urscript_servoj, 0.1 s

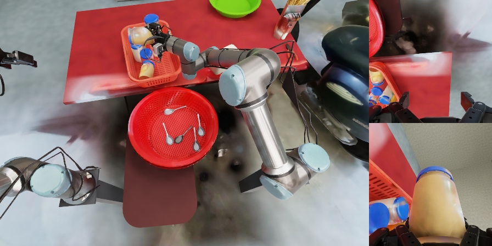R joints 120 -38 74 -205 -74 98, 705 135 250, 69 70 -18, 26 0 97, 74. L joints 71 -126 112 -104 -82 -16, 377 552 417, 47 -1 -88, 1 100 -1, 88. Camera -154 3 928, 44 -2 -90, -8 -100 -1
servoj([2.0866, -0.6555, 1.2833, -3.5712, -1.2958, 1.7062]) # right
rq_move(40) # right
servoj([1.2468, -2.2003, 1.9618, -1.8107, -1.4323, -0.2823]) # left
rq_move(0) # left

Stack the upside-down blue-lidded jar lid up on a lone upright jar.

servoj([2.0875, -0.6516, 1.2812, -3.5727, -1.2930, 1.7079]) # right
rq_move(159) # right
